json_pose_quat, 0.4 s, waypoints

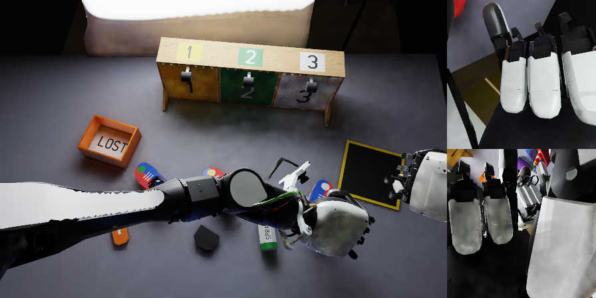R 358 -280 163, 0 0 -100, -38 -93 0, 47, tips 39 107 69, 43 35 75, 22 73 5, 37 71 -9, 48 71 -25. L 331 -129 75, -7 1 -100, -38 -92 1, 28, tips 45 -98 70, 44 -43 73, 22 -72 11, 34 -72 -3, 47 -70 -18. Camera 173 51 726, 40 1 -92, 2 -100 0
{"right": {"position": [0.358, -0.280, 0.163], "rotation": [0.000, -0.981, 0.193, 0.001], "gripper": 0.047, "thumb": [0.039, 0.107, 0.069], "index": [0.043, 0.035, 0.075], "middle": [0.022, 0.073, 0.005], "ring": [0.037, 0.071, -0.009], "little": [0.048, 0.071, -0.025]}, "left": {"position": [0.331, -0.129, 0.075], "rotation": [0.000, -0.980, 0.195, 0.034], "gripper": 0.028, "thumb": [0.045, -0.098, 0.070], "index": [0.044, -0.043, 0.073], "middle": [0.022, -0.072, 0.011], "ring": [0.034, -0.072, -0.003], "little": [0.047, -0.070, -0.018]}}

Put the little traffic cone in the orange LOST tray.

{"right": {"position": [0.358, -0.279, 0.163], "gripper": 0.044}, "left": {"position": [0.332, -0.127, 0.059], "rotation": [0.003, -0.981, 0.189, 0.038], "gripper": 0.025}}
